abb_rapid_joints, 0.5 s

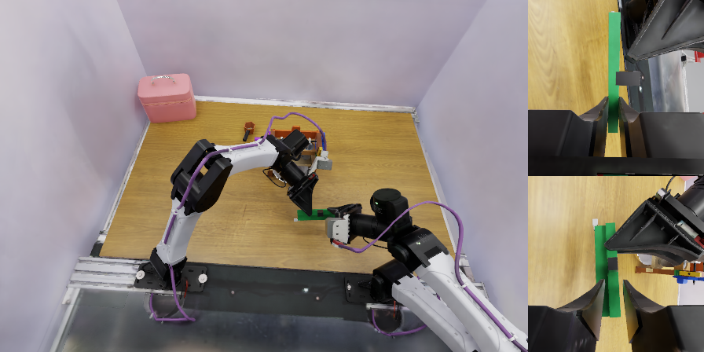R joints 28 30 24 -30 -30 -72, 172 -144 130, 37 78 -51, 74 9 67, 25. L joints -44 122 91 -40 65 19, 198 -93 101, -54 -74 -40, -70 12 71, 12. Camera -171 36 843, 54 2 -84, 6 -100 2
T_ROB_R: MoveAbsJ [28.4,30.2,24.3,-30.3,-30.1,-71.8], vmax, fine, tool0;
T_ROB_R: g_MoveTo 25.4;
T_ROB_L: MoveAbsJ [-44.2,122.4,91.3,-39.9,65.4,18.8], vmax, fine, tool0;
T_ROB_L: g_MoveTo 12.0;

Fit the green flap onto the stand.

T_ROB_R: MoveAbsJ [18.8,40.4,44.3,-49.9,-40.0,-80.7], vmax, fine, tool0;
T_ROB_R: g_MoveTo 26.2;
T_ROB_L: MoveAbsJ [-44.2,122.4,91.1,-39.9,65.4,18.9], vmax, fine, tool0;
T_ROB_L: g_MoveTo 0.0;
